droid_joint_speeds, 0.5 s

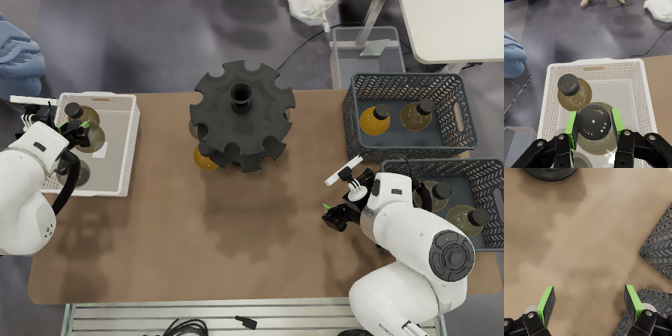R joints 19 -16 4 -157 3 173 -18, 473 -221 109, 46 18 -87, 60 -78 15, 85. L joints -25 0 28 -143 3 191 -1, 638 419 160, 74 0 -67, 1 -100 1, 41. Camera 292 -5 862, 32 0 -95, -1 -100 0

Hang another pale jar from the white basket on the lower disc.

[0.00, 0.00, 0.00, 0.00, 0.00, 0.00, 0.00, 0.00, 0.88, -0.26, -1.01, -0.12, 0.12, -0.14, -0.11, 0.63]
